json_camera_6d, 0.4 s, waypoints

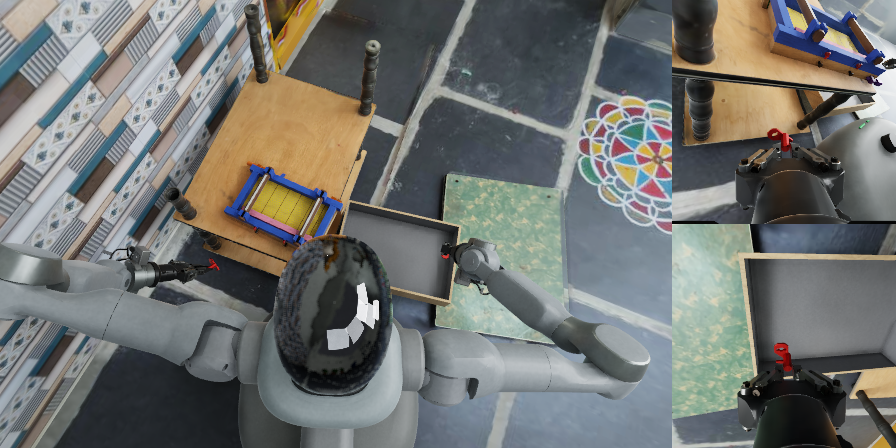R 369 79 1346, -3 -7 100, -97 -25 -5, 13. L -397 138 1239, 60 1 80, 76 33 -57, 13. Camera 1533, 2 -36 -93
{"right": {"position": [0.369, 0.079, 1.346], "rotation": [-0.248, 0.967, 0.060, -0.968, -0.245, -0.049], "gripper": 0.013}, "left": {"position": [-0.397, 0.138, 1.239], "rotation": [0.268, -0.944, -0.194, 0.756, 0.331, -0.565], "gripper": 0.013}}

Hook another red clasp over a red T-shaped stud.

{"right": {"position": [0.233, 0.002, 1.280], "rotation": [-0.050, 0.994, 0.094, -0.988, -0.035, -0.150], "gripper": 0.000}, "left": {"position": [-0.290, 0.073, 1.162], "rotation": [-0.175, -0.933, -0.314, 0.695, 0.109, -0.711], "gripper": 0.000}}
